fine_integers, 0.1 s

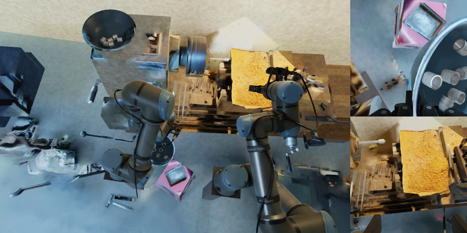R 371 -367 1294, 51 1 -86, 0 -100 -1, 88. L 270 90 683, -16 6 -98, -93 33 17, 10. Camera -218 -43 2305, 37 5 -93, 14 -99 0
37075,-36711,129360,-30191,36,-8235,8757,27019,9000,68264,17446,-24837,-2193,963

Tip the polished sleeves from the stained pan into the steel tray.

37076,-36711,129363,-30190,36,-8236,8760,26319,6650,63648,20626,-23007,-810,3
